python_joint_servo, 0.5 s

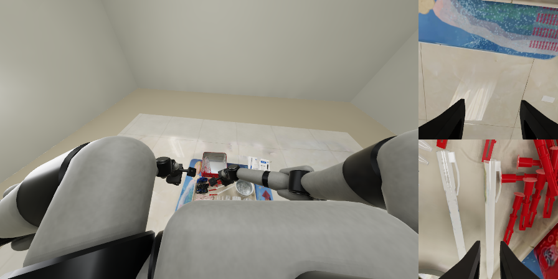R joints -22 14 -67 -66 -45 26 -52, 412 -40 43, 1 -1 -100, 92 39 0, 15. L joints -11 67 -48 -124 -29 41 -59, 363 238 179, -3 0 -100, -100 0 3, 43. Torso joints 560. Base. Camera 66 61 808, 70 0 -71, 1 -100 0
right.servo_j([-0.377, 0.245, -1.173, -1.145, -0.779, 0.449, -0.915])
right.gripper.move(0.015)
left.servo_j([-0.196, 1.173, -0.830, -2.163, -0.515, 0.715, -1.036])
left.gripper.move(0.043)
torso.move(0.560)
base.move(0.000, 0.000, 0.000)

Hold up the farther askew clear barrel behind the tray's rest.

right.servo_j([-0.342, 0.183, -1.131, -1.031, -0.822, 0.389, -0.878])
right.gripper.move(0.016)
